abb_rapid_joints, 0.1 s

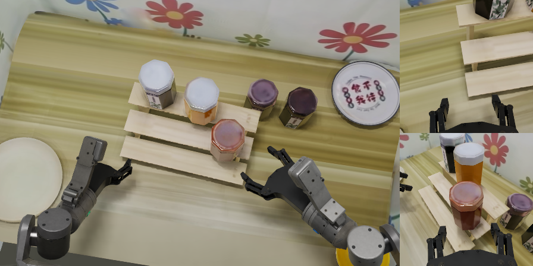R joints -16 36 -18 -128 18 31 21, 353 -38 204, 56 72 -42, 79 -61 0, 72. L joints 37 14 -15 -130 -9 46 -18, 336 286 100, 72 -13 -68, -17 -99 1, 70. Camera 169 56 1042, 26 4 -96, 16 -99 0
T_ROB_R: MoveAbsJ [-15.9,36.1,-17.7,-127.5,18.4,31.4,20.7], vmax, fine, tool0;
T_ROB_R: g_MoveTo 71.7;
T_ROB_L: MoveAbsJ [37.3,13.6,-14.7,-129.8,-8.6,46.3,-17.7], vmax, fine, tool0;
T_ROB_L: g_MoveTo 70.3;

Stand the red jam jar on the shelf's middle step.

T_ROB_R: MoveAbsJ [-16.7,36.5,-17.0,-128.1,18.6,31.3,20.8], vmax, fine, tool0;
T_ROB_R: g_MoveTo 72.4;
T_ROB_L: MoveAbsJ [37.6,13.7,-15.6,-130.3,-8.9,46.0,-18.1], vmax, fine, tool0;
T_ROB_L: g_MoveTo 72.0;
